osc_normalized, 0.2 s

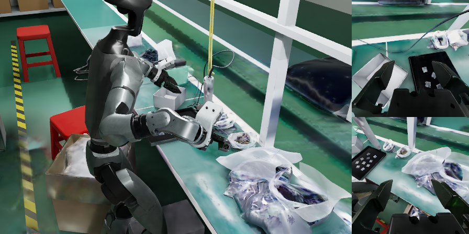R 172 -343 191, 67 42 -61, 49 -87 -5, 82. L 252 149 115, 79 -22 -58, -21 -97 8, 82. Camera -209 -1061 746, 30 80 -51, 93 -36 0

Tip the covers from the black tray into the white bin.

[0.000, 0.000, 0.000, 0.000, 0.000, 0.000, -1.00, -0.044, -0.060, -0.045, 0.001, 0.079, 0.042, -1.00]
